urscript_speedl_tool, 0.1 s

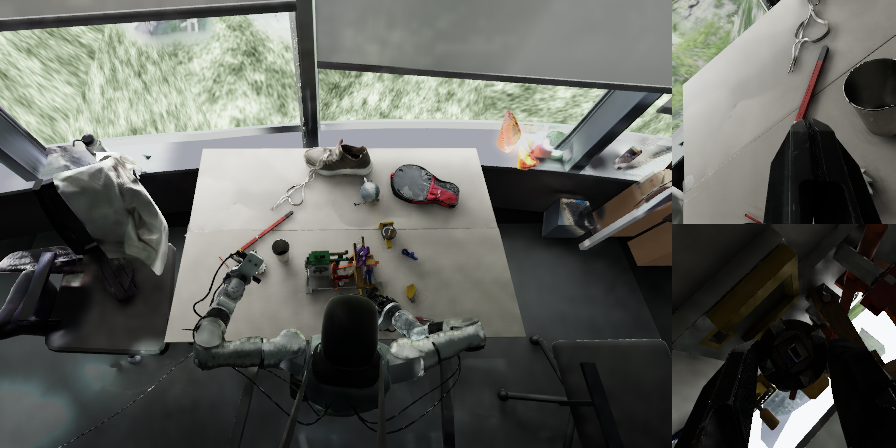R 148 1096 310, -48 56 67, -72 -70 7, 37. L -232 996 410, 19 42 89, 78 49 -40, 0. Camera 1154, 2 89 46, 100 -2 0

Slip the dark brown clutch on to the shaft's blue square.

speedl(in_tool([-0.003, 0.003, 0.031, -0.06, 0.01, -0.32]), a=5) # right
rq_move(255) # right
speedl(in_tool([0.000, 0.000, 0.000, 0.00, 0.00, 0.00]), a=5) # left
rq_move(255) # left
